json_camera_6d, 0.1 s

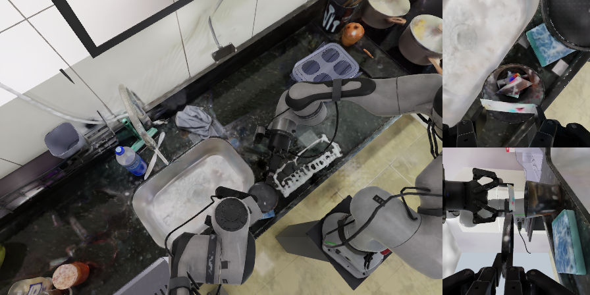R 163 115 914, -31 91 -27, 1 29 96, 10. L 21 264 866, 1 37 93, 96 25 -11, 64. Camera 1027, 0 -32 -95
{"right": {"position": [0.163, 0.115, 0.914], "rotation": [-0.950, -0.297, 0.101, 0.011, 0.290, 0.957], "gripper": 0.010}, "left": {"position": [0.021, 0.264, 0.866], "rotation": [0.273, -0.896, 0.351, 0.962, 0.252, -0.105], "gripper": 0.064}}

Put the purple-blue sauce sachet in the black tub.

{"right": {"position": [0.163, 0.115, 0.913], "rotation": [-0.949, -0.298, 0.100, 0.010, 0.291, 0.957], "gripper": 0.000}, "left": {"position": [0.022, 0.259, 0.874], "rotation": [0.232, -0.921, 0.313, 0.973, 0.219, -0.076], "gripper": 0.024}}
